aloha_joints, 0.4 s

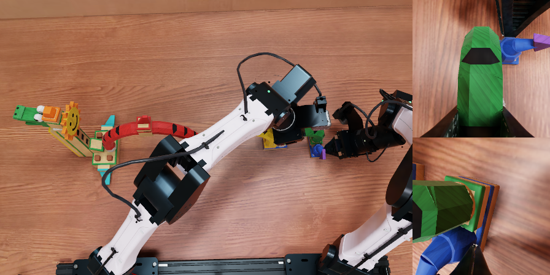R joints -25 111 63 -52 -31 -39, 292 -289 32, 8 53 -84, 22 -84 -51, 0. L joints -49 134 114 -45 19 35, 324 -197 92, 2 -50 -87, -100 -4 0, 28. Camera 19 24 908, 34 1 -94, -2 -100 -1
[-0.847, 2.342, 1.984, -0.792, 0.326, 0.608, 0.31, -0.428, 1.942, 1.092, -0.907, -0.542, -0.682, 0.00]

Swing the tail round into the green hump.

[-0.847, 2.358, 1.991, -0.807, 0.326, 0.607, 0.00, -0.458, 1.836, 0.943, -0.781, -0.697, -0.639, 0.00]
